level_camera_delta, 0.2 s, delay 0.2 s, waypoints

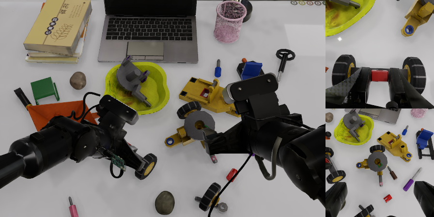R 129 502 304, -22 74 64, 95 0 32, 89. L -85 655 346, 31 86 40, 79 0 -61, 22. Camera 726, 0 83 56, 100 0 0

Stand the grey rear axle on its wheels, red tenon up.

R500501500500500500500 L500504501499500500478
